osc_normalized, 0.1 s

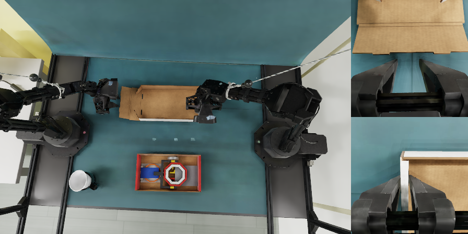R 128 -132 23, -21 -1 -98, -3 100 -1, 8. L 158 260 27, 2 -47 -88, -100 -3 -1, 31. Camera -151 -23 1026, 24 1 -97, 5 -100 0

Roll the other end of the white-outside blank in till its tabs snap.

[0.000, 0.000, 0.000, 0.000, 0.000, 0.000, 0.99, 0.000, -0.019, 0.040, 0.000, 0.000, 0.000, 0.06]
